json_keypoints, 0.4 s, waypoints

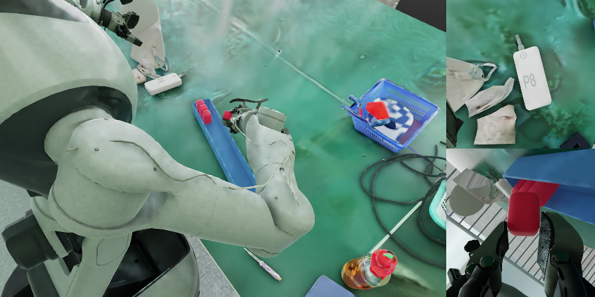R 430 22 113, 16 79 -60, -69 -35 -63, 27. L 351 445 247, 74 -31 -59, -39 -92 0, 121. Camera 3 -475 847, 36 45 -82, 78 -62 0
{"right": {"points": [411.2, -72.0, 185.2, 446.2, 30.3, 128.1, 413.9, 14.2, 98.5]}, "left": {"points": [261.9, 482.8, 318.6, 323.2, 380.3, 247.2, 378.3, 509.7, 247.4]}}

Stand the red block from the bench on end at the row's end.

{"right": {"points": [384.3, -24.7, 181.9, 421.8, 63.9, 107.0, 380.7, 57.5, 91.9]}}
